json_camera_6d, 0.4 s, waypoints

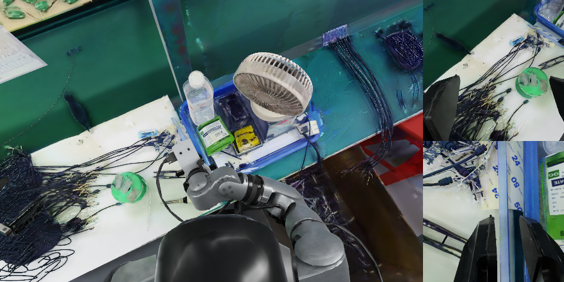R -52 46 687, -21 -36 91, 89 -46 2, 21. L -343 90 456, 31 -55 77, 93 36 -12, 80. Camera 720, 0 -25 -97
{"right": {"position": [-0.052, 0.046, 0.687], "rotation": [-0.406, -0.813, -0.418, 0.890, -0.456, 0.024], "gripper": 0.021}, "left": {"position": [-0.343, 0.090, 0.456], "rotation": [0.212, -0.752, -0.624, 0.926, 0.358, -0.117], "gripper": 0.080}}

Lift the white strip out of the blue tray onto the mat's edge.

{"right": {"position": [-0.058, 0.051, 0.682], "rotation": [-0.398, -0.814, -0.423, 0.886, -0.461, 0.053], "gripper": 0.022}, "left": {"position": [-0.343, 0.090, 0.456], "rotation": [0.212, -0.752, -0.624, 0.926, 0.358, -0.117], "gripper": 0.080}}
